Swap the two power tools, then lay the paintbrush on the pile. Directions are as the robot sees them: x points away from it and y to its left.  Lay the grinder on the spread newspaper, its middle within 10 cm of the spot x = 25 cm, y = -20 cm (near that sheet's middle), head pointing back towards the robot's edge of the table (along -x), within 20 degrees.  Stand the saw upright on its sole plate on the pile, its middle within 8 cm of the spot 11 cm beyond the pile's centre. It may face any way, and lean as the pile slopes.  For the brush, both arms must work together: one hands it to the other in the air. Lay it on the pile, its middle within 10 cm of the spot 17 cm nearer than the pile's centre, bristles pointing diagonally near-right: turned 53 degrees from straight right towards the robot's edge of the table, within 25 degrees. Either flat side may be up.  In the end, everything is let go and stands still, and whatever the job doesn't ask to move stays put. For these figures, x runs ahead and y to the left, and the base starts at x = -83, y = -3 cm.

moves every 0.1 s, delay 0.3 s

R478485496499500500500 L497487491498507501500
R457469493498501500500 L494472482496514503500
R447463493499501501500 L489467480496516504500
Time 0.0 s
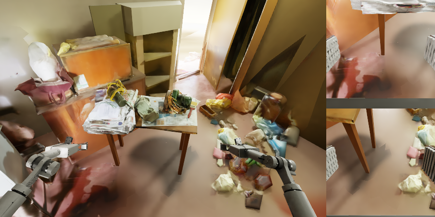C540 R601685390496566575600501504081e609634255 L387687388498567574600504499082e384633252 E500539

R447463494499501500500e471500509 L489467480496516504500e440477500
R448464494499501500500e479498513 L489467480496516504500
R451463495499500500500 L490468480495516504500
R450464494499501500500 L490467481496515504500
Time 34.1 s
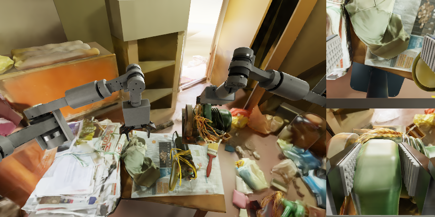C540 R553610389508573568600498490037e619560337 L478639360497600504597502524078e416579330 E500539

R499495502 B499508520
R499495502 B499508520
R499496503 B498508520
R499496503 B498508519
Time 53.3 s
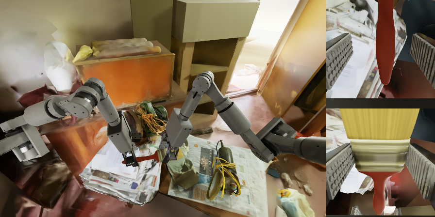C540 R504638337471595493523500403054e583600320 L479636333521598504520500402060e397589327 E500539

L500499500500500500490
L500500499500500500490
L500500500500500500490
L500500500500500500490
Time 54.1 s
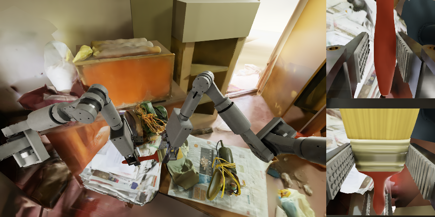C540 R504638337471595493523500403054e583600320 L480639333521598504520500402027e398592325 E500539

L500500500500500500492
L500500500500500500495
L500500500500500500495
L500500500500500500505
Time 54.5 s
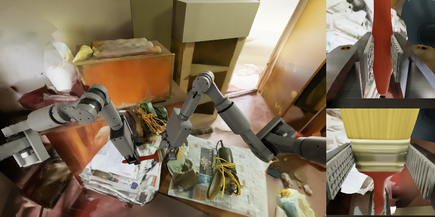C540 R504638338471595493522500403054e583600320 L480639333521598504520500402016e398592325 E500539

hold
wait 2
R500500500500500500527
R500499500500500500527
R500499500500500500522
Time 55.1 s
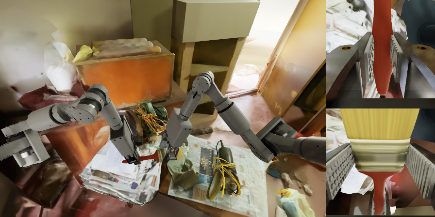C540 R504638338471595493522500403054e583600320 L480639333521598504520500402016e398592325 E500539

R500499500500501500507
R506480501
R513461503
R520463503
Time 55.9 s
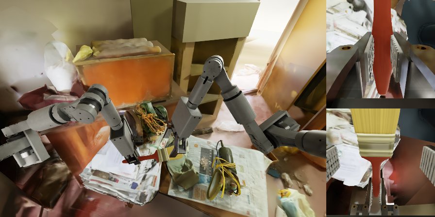C540 R510624337471595493523500403079e585595325 L480639333521598504520500402016e397592325 E500539

R545490498 L480510518502519504500
R545489498 L480510518502520503500e488496501
R545489498 L479510518502520504500
R526494500 L481510517502520504500
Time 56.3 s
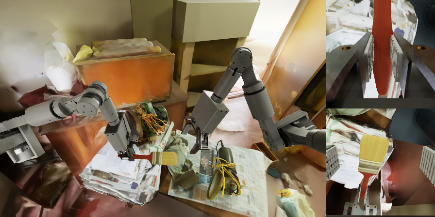C540 R528618337471595493524500403079e595594326 L473643339517599501493502400016e393589326 E500539

R506499501 L480510517502520504500
L480510518502520504500
L480510518502520504500
L480510518502520504500
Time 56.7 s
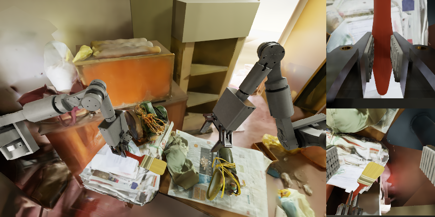C540 R543614336471595493523500403079e606594326 L464647346511599499460504408016e388587327 E500539

L479510518502521504500
L479511518502521504500
L480510518502520504500
L482511516502520504500
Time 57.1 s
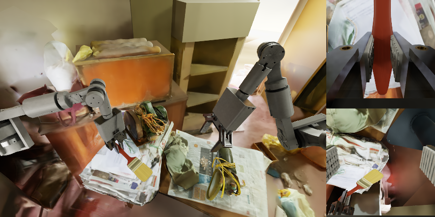C540 R543614336471595493523500403079e606594326 L455652354505600499432503427016e385584328 E500539

L483513515502520503500
L488519510501511502500
L493524505500503501500
L497525501
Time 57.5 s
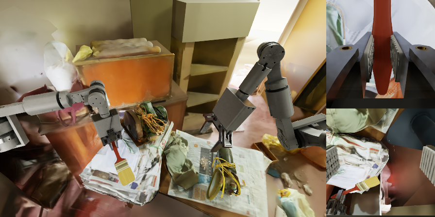C540 R543614336471595493523500403079e606594326 L448656360500600501414500450016e383581329 E500539

Re505498501 L499523500e504516492
Re505498501 L499518499e504514493
L500514498
L500507499
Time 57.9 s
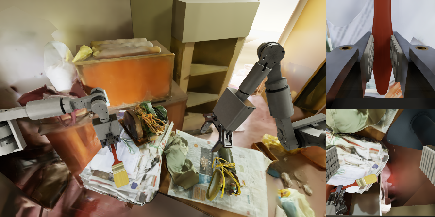C540 R543614336471595493523500403079e606594326 L445665363499600502409500459016e382584327 E500539

hold
hold
hold
L500500500500500500525
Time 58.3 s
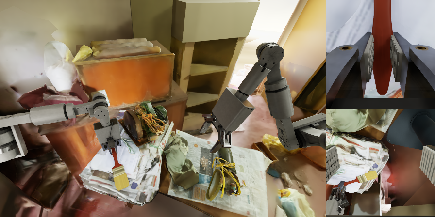C540 R542614336471595493523500403079e606594326 L444671363498600502409499459016e383588325 E500539

L500499500500500500525
L500499500500499500519
L500499500500499500505
L499485500
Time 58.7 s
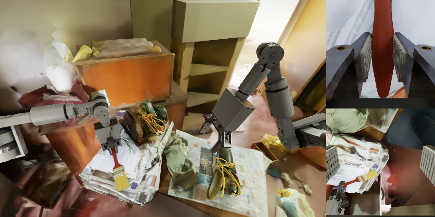C540 R542614336471595493523500403079e606594326 L444671363498600502409499459027e383588325 E500539

L500472500
L499467501500500500505
L497467500500500500505
L490464499501500500523
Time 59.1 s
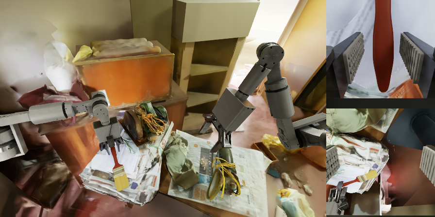C540 R542614336471595493523500403079e606594326 L445667363499600502409499459038e382586326 E500539

L484462497501500500521
L483463496500499500533
L483463496500499499522
L491479499501500499514
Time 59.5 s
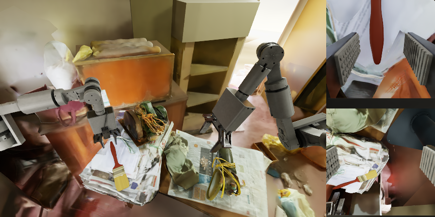C540 R542614336471595493523500403079e606594326 L441652362498600502408499460052e379580328 E500539

L498495501501500500505e500502499
Le503504499
hold
hold
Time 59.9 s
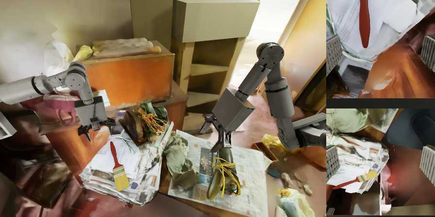C540 R542614336471595493523500403079e606594326 L436641361499600502409500460078e373575329 E500539

hold
hold
hold
hold
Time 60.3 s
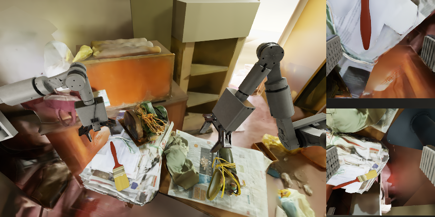C540 R542614336471595493523500403079e606594326 L436641361499600502408500460078e374576329 E500539

hold
hold
hold
hold
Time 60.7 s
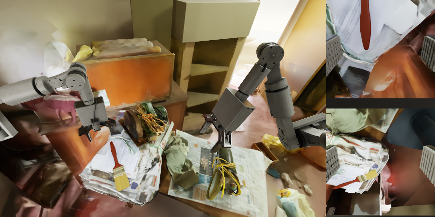C540 R542614336471595493523500403079e606594326 L436641361499600502409500460078e374576329 E500539

hold
hold
hold
hold
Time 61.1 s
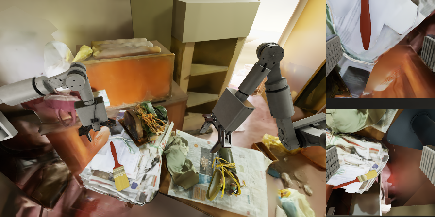C540 R542614336471595493523500403079e606594326 L436641361499600502409500460078e374576329 E500539

done
